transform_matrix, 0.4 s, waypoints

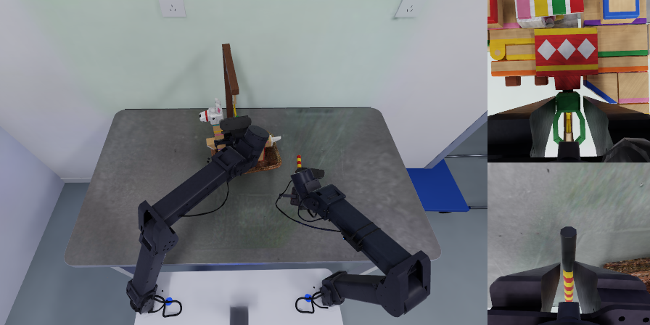R 306 -228 135, 50 -6 -87, 12 99 0, 14. L 484 -8 300, 93 14 -34, -14 99 1, 28. Camera -92 -8 955, 56 -2 -83, -3 -100 1
right matrix: -0.859 0.122 0.497 0.306 0.104 0.993 -0.064 -0.228 -0.501 -0.003 -0.865 0.135; gripper: 0.014
left matrix: -0.342 -0.141 0.929 0.484 -0.039 0.990 0.135 -0.008 -0.939 0.010 -0.344 0.300; gripper: 0.028

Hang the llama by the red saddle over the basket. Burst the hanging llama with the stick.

right matrix: -0.859 0.122 0.497 0.306 0.104 0.993 -0.064 -0.228 -0.501 -0.004 -0.866 0.135; gripper: 0.000
left matrix: -0.345 -0.139 0.928 0.509 -0.035 0.990 0.135 -0.004 -0.938 0.014 -0.347 0.288; gripper: 0.000
